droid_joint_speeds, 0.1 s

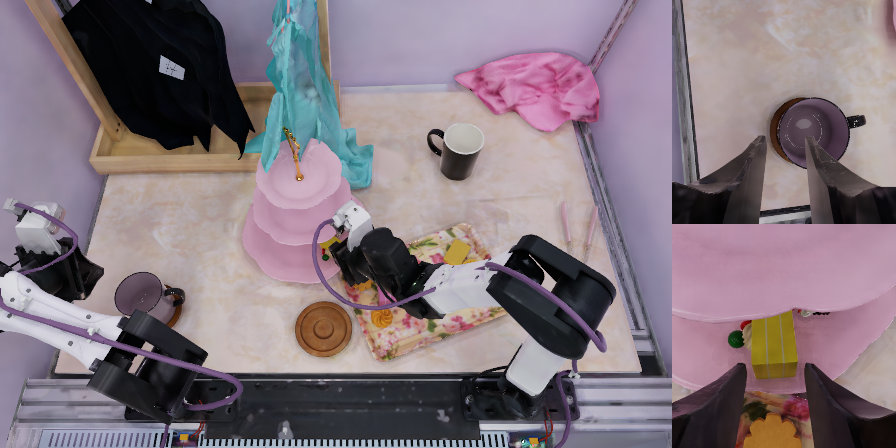R joints 52 95 34 34 11 4, 275 1 52, 68 58 -46, 65 -76 1, 44. L joints 68 62 61 -73 52 64, 175 432 206, 79 -13 -60, -11 -99 8, 29. Camera -180 -23 954, 50 4 -86, 1 -100 -5

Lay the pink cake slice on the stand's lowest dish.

[0.00, -0.02, 0.00, -0.01, 0.00, 0.00, 0.49, 0.00, 0.00, 0.00, 0.00, 0.00, 0.00, 0.66]
